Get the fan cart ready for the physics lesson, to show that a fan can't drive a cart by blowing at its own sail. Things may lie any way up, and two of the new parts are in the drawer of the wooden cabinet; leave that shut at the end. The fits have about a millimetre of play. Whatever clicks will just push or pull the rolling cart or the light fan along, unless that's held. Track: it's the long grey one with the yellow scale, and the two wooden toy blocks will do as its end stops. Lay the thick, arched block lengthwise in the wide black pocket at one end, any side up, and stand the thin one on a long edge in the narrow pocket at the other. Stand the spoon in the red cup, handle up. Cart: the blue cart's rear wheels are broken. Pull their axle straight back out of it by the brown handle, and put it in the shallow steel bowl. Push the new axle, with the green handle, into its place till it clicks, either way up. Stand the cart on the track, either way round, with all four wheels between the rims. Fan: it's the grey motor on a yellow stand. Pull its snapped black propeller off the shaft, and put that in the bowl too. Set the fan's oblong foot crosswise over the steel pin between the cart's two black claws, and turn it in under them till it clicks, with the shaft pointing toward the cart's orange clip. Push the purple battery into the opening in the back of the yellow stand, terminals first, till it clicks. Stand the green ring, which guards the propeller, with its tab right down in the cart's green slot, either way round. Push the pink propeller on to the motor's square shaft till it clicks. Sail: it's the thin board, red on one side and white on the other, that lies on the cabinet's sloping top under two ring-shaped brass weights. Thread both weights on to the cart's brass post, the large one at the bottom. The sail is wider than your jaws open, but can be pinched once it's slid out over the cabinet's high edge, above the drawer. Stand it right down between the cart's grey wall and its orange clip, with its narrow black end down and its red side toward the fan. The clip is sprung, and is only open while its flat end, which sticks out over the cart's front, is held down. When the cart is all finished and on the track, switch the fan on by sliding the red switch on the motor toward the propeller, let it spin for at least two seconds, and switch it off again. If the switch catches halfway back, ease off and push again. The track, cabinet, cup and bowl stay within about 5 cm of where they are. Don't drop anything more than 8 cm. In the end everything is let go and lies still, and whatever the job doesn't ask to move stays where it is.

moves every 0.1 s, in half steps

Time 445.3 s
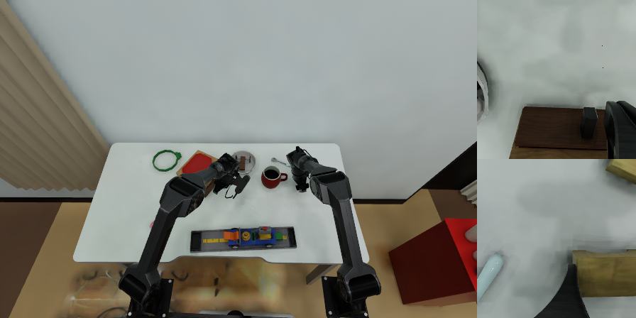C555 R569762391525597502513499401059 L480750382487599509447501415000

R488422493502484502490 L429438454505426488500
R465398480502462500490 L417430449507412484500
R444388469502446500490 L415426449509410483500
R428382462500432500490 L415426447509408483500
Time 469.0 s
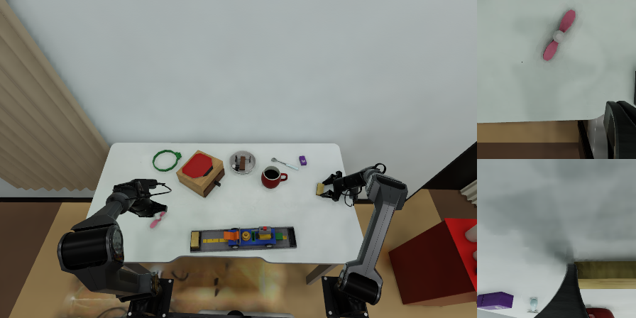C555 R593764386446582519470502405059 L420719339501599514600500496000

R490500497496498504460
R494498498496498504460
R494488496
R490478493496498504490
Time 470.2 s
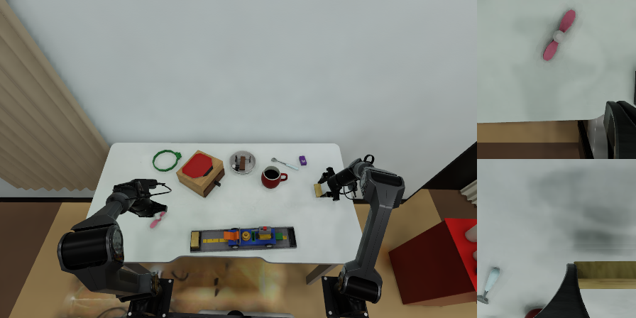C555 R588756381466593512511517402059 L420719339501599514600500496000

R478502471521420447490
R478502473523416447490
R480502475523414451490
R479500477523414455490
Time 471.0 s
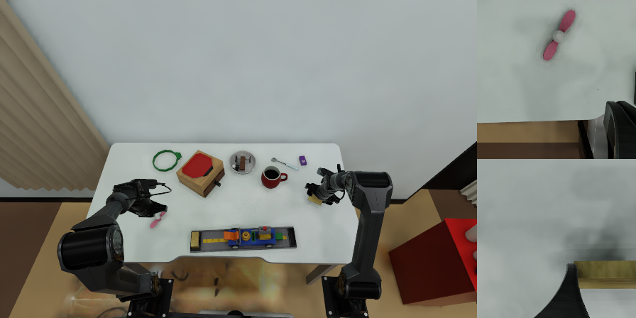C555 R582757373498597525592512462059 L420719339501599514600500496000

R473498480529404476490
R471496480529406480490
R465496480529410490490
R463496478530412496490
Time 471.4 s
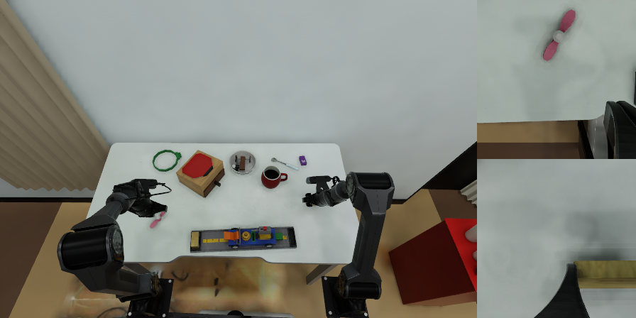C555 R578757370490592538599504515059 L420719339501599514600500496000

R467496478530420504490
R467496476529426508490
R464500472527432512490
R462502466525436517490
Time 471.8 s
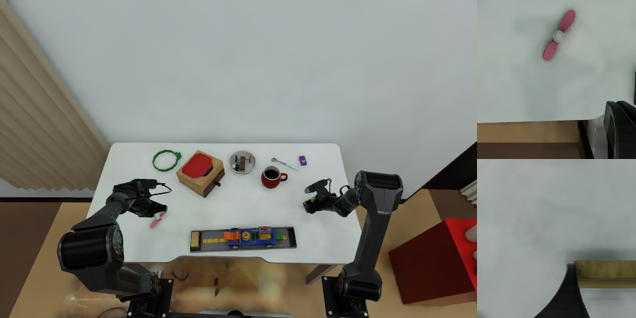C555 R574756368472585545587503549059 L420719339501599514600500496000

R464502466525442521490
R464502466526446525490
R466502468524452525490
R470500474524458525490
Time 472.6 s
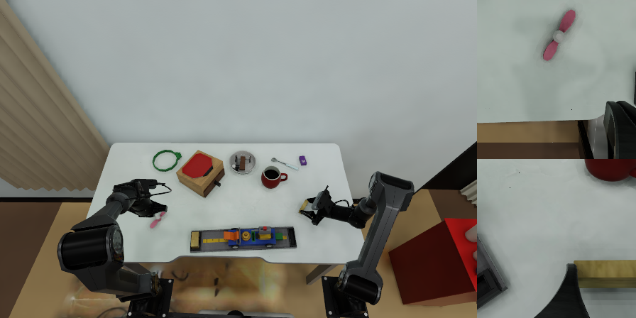C555 R567756363433560544555500583059 L420719339501599514600500496000

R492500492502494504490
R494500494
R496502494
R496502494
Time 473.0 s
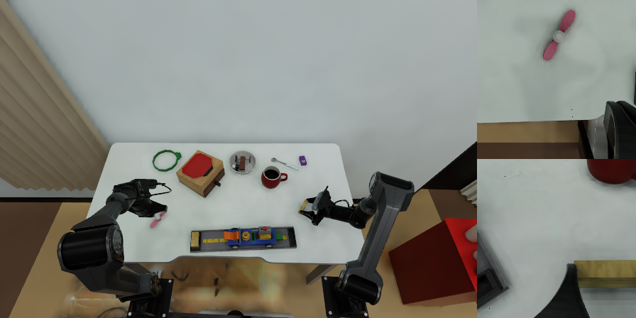C555 R567756363432559544554499584059 L420719339501599514600500496000

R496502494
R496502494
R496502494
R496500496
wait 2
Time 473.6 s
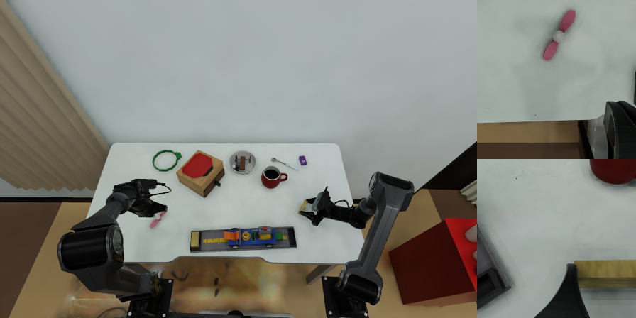C555 R567756362431559543553500585059 L420719339501599514600500496000

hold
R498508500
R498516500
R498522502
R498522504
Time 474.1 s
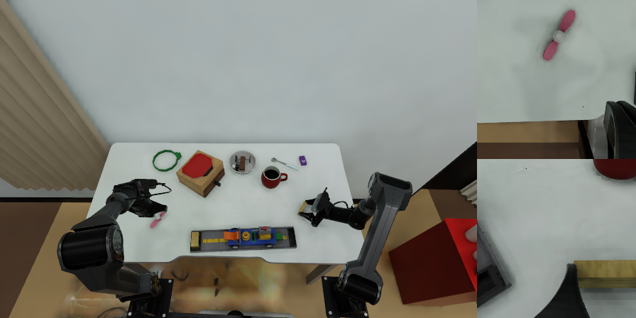C555 R566758362431559542552501585059 L420719339501599514600500496000

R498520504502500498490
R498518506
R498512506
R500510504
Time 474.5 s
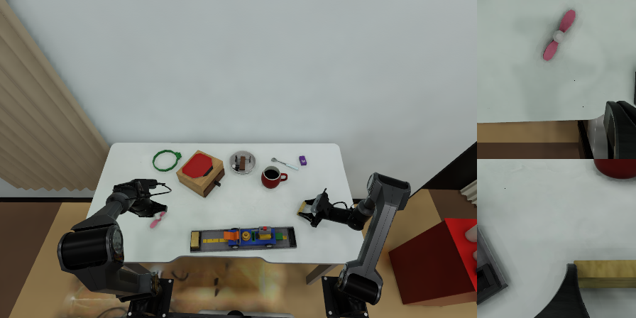C555 R566760362430557543552500585059 L420719339501599514600500496000

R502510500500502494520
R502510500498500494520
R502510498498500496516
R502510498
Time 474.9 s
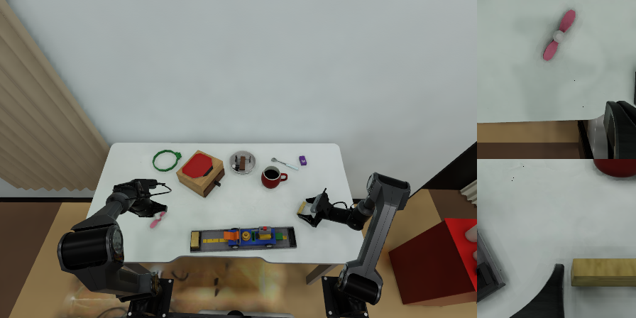C555 R566760363431558543552499585077 L420719339501599514600500496000

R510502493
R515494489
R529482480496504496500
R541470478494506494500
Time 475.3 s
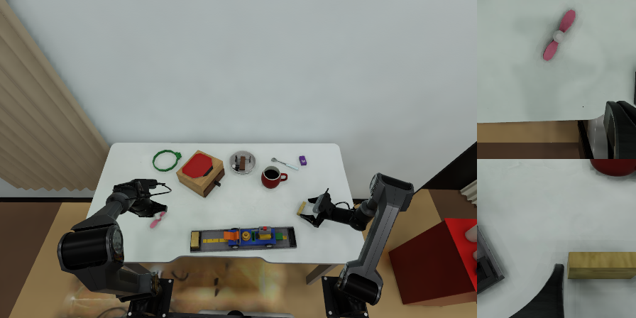C555 R568759362431558544552498585077 L420719339501599514600500496000

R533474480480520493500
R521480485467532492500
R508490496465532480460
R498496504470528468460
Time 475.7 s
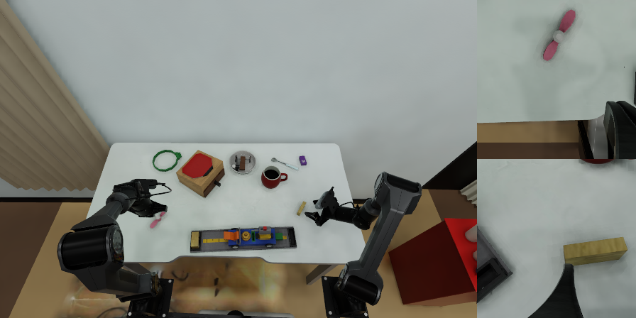C555 R572755360439566544562506578064 L420719339501599514600500496000

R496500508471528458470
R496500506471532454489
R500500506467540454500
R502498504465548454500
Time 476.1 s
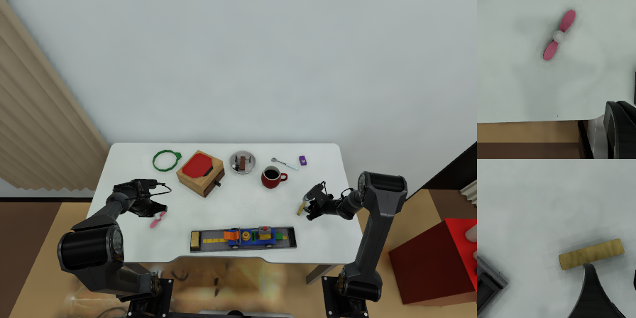C555 R570754362467587538575499566034 L420719339501599514600500496000

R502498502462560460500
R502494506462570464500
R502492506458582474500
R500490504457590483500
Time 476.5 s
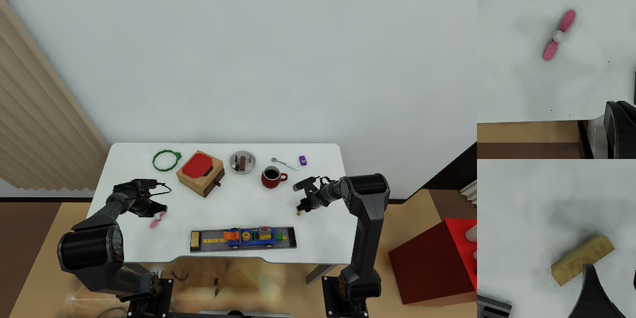C555 R570754364498597525593493535034 L420719339501599514600500496000

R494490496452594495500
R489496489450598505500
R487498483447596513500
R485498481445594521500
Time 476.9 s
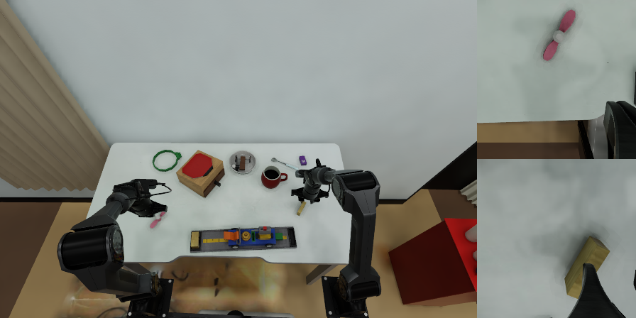C555 R569753366504600504600496492034 L420719339501599514600500496000

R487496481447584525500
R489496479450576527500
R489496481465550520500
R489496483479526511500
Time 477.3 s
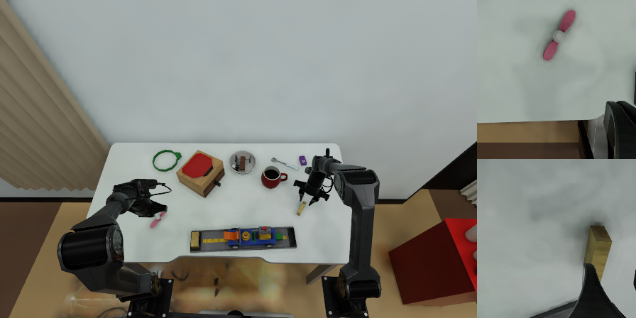C555 R568753366488597481587501450034 L420719339501599514600500496000

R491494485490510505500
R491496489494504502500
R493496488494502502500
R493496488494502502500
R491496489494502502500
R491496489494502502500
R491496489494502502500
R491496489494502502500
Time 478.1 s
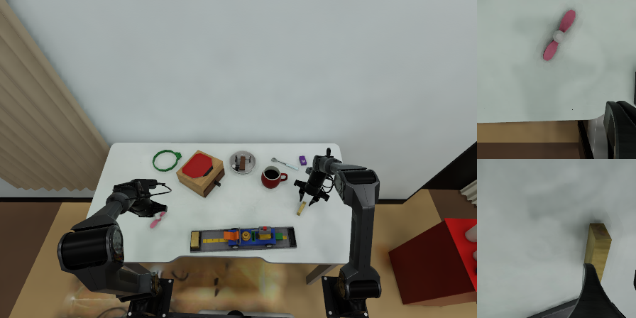C555 R568753365487597480586501449034 L420719339501599514600500496000

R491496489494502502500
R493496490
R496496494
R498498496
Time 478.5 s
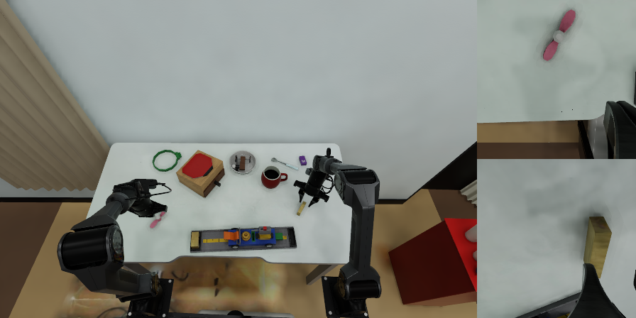C555 R568752364486597478585500448034 L420719339501599514600500496000

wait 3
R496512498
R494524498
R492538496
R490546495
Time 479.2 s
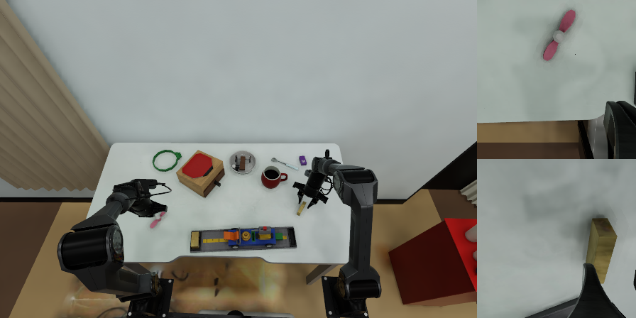C555 R567756364486596477585500447034 L420719339501599514600500496000

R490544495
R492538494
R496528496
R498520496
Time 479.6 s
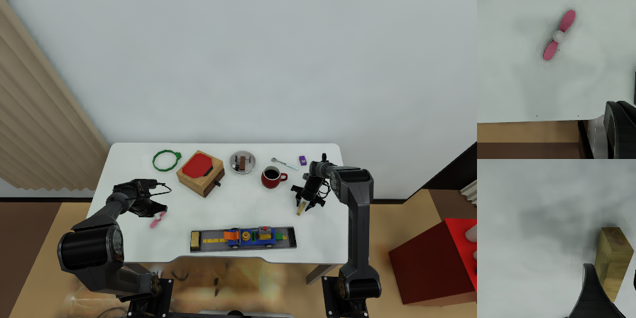C555 R566760363486596477585500447034 L420719339501599514600500496000

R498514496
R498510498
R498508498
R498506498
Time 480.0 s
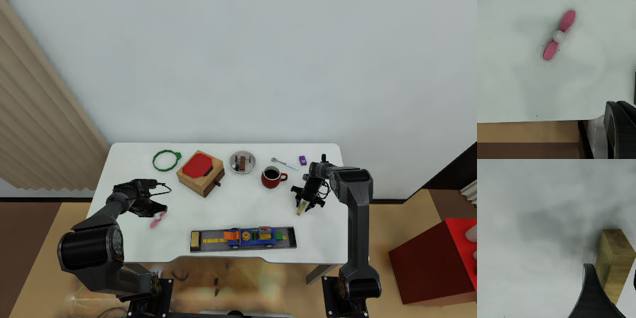C555 R566761363486596477585500447034 L420719339501599514600500496000

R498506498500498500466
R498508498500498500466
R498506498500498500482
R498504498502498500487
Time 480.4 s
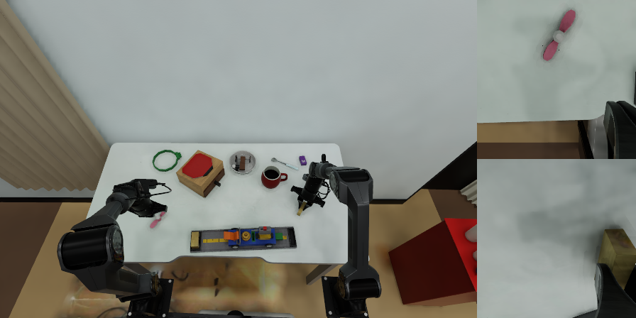C555 R566761363486596477585500447014 L420719339501599514600500496000

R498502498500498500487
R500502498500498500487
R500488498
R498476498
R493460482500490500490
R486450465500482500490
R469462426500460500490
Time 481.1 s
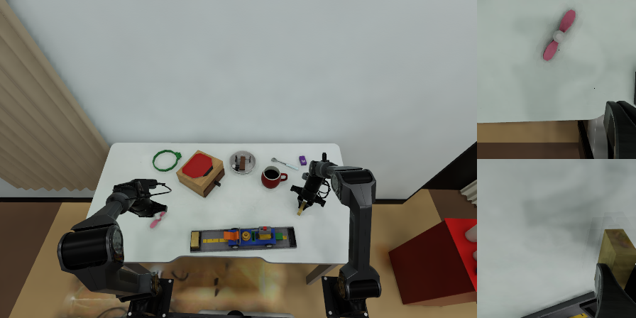C555 R564756361486596477586501449014 L420719339501599514600500496000

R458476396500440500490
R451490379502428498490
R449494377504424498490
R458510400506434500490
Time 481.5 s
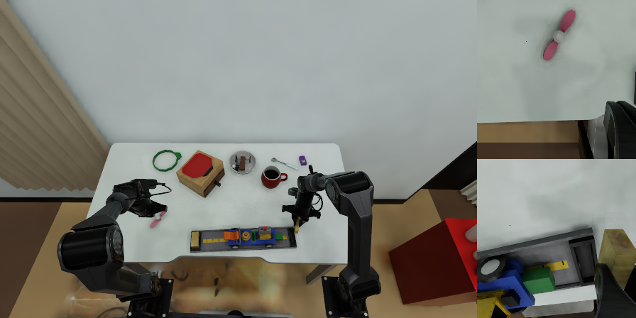C555 R555753338496596471599500485014 L420719339501599514600500496000

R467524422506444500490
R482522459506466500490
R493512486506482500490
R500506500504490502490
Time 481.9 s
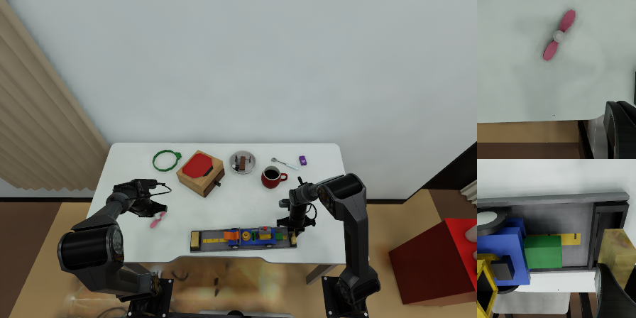C555 R552755331500596473600500502014 L420719339501599514600500496000

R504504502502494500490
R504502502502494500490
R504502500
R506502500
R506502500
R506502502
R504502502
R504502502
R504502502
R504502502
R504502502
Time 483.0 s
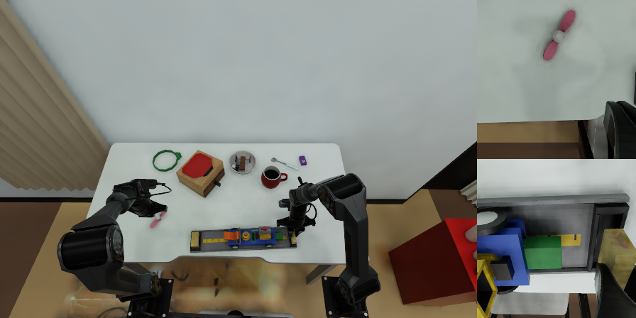C555 R552755331500596473600500503014 L420719339501599514600500496000

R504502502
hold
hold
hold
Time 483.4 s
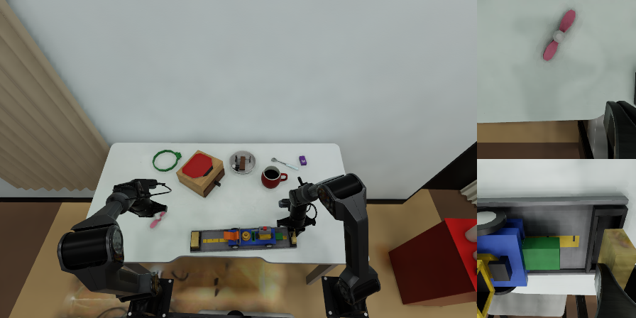C555 R552756331501597474600500505014 L420719339501599514600500496000

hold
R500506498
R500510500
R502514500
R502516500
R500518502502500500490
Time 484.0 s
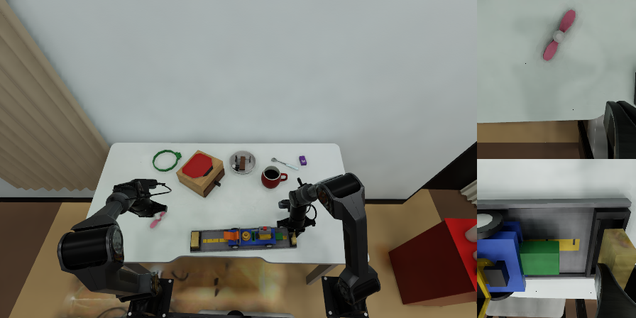C555 R552758331501597474600500505014 L420719339501599514600500496000

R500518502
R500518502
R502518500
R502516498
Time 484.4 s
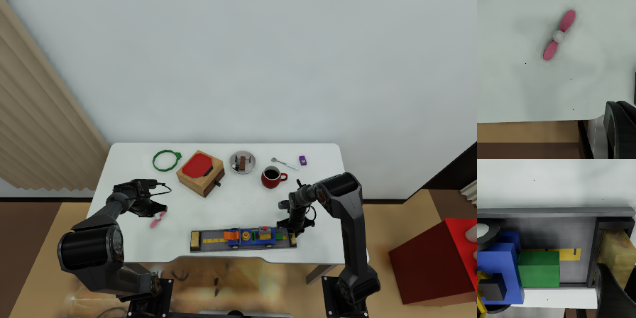C555 R552760332501597476600500505014 L420719339501599514600500496000

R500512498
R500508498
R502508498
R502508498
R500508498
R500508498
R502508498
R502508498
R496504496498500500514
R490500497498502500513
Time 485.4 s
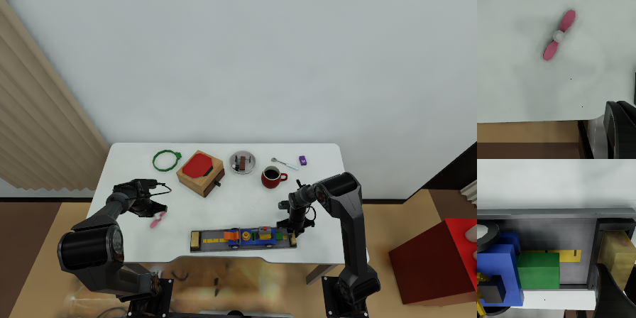C555 R552760332501597476600500506020 L420719339501599514600500496000

R490500497498502500510
R492498498
R494490500
R494480502
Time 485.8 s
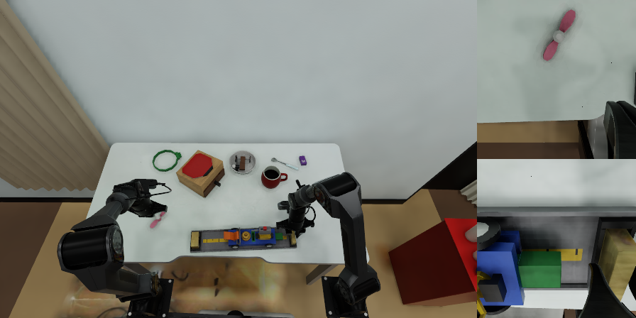C555 R552760331501597475600500506026 L420719339501599514600500496000

R497458512500502502500
R497442524502500502500
R511440551508488506500
R525448575515478509500
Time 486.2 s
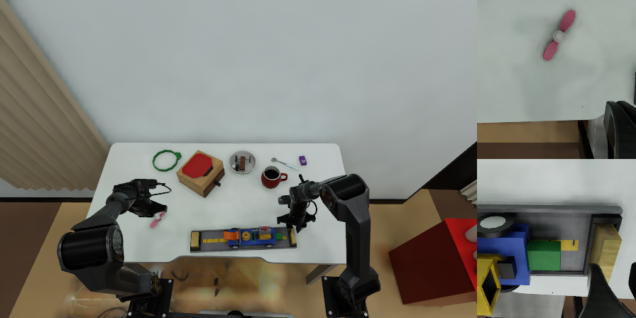C555 R552752336500597478600502509026 L420719339501599514600500496000

R540458602523466515500
R547466619527458516500
R550470631531452518500
R548472637533450518500
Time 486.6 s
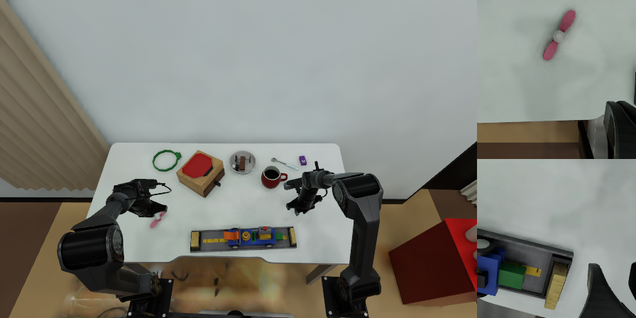C555 R559748352495599489595508530026 L420719339501599514600500496000

R542482638533450520500
R536490636533452520500
R528500637533454522500
R522504639533454522500
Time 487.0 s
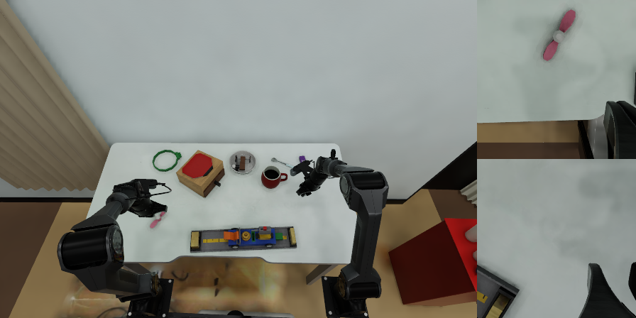C555 R567747377483598505579511560026 L420719339501599514600500496000

R514514639533454522500
R510518640533452522500
R504522632531454520500
R502524628529454520500
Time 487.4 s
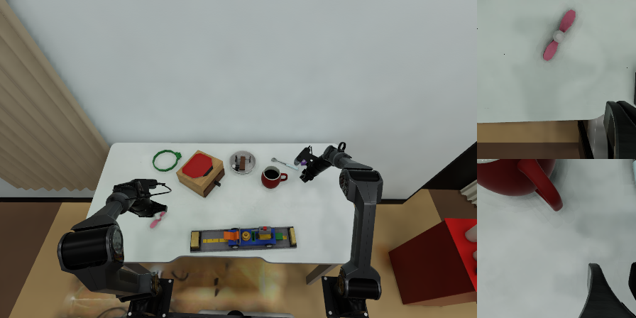C555 R570752400469594517559505580026 L420719339501599514600500496000

R498518608525460519500
R495514590521466519500
R494506562515476515500
R495500542511484511500
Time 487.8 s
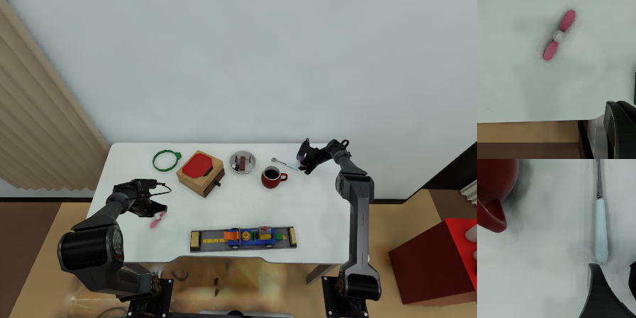C555 R570756414460589521544499590026 L420719339501599514600500496000

R493494520504492508500
R495492510502498506500
R494490506
R494490506
